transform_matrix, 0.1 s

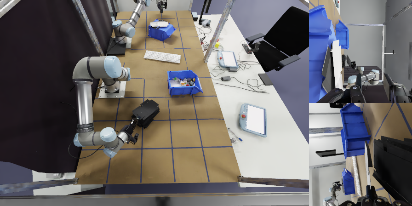R 298 -768 158, 50 82 -27, -19 -20 -96, 1. L 537 697 233, 15 -99 8, 4 8 100, 35. Camera 421 -1131 1018, 0 49 -87, 100 -1 -1
right matrix: 0.844 -0.186 0.503 0.298 -0.534 -0.205 0.821 -0.768 -0.050 -0.961 -0.272 0.158; gripper: 0.001
left matrix: 0.988 0.040 0.147 0.537 0.143 0.083 -0.986 0.697 -0.052 0.996 0.076 0.233; gripper: 0.035

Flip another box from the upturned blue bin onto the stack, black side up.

right matrix: 0.844 -0.185 0.504 0.296 -0.534 -0.204 0.820 -0.767 -0.049 -0.961 -0.271 0.142; gripper: 0.000
left gripper: 0.036
